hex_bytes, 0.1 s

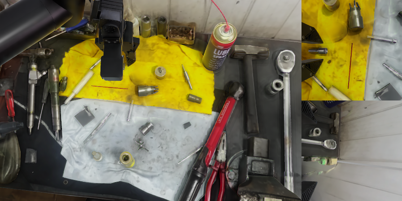R 405 649 197, 5 58 81, 100 -2 -4, 103. L -81 816 369, 0 100 0, -100 0 1, 31. Camera 848, 0 95 30, 100 0 0

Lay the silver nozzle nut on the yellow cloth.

8008008008008008000008017FC7F68018098119DD
